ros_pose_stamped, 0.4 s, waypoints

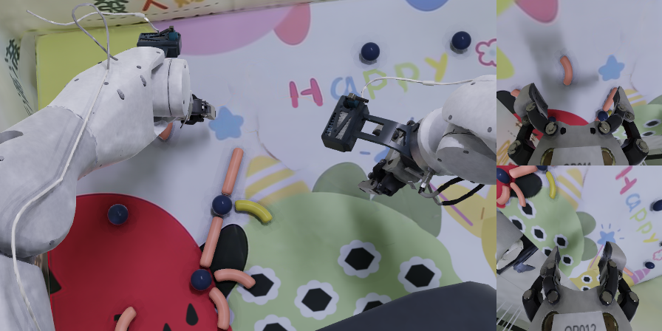R 367 -175 193, 20 28 -94, 81 -58 0, 74. L 548 109 61, 25 -7 -97, -14 -99 3, 126. Camera 116 50 1042, 31 -5 -95, -15 -99 0
right_pose: {position: {x: 0.3673, y: -0.1746, z: 0.1931}, orientation: {x: -0.875, y: -0.452, z: -0.154, w: 0.079}}
right_gripper: {position: 0.0743}
left_pose: {position: {x: 0.5475, y: 0.1095, z: 0.0613}, orientation: {x: 0.989, y: -0.069, z: 0.128, w: 0.026}}
left_gripper: {position: 0.1262}

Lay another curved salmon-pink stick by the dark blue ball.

right_pose: {position: {x: 0.3675, y: -0.1745, z: 0.1933}, orientation: {x: -0.876, y: -0.451, z: -0.154, w: 0.078}}
right_gripper: {position: 0.0751}
left_pose: {position: {x: 0.5489, y: 0.1330, z: 0.0644}, orientation: {x: 0.990, y: -0.067, z: 0.120, w: 0.007}}
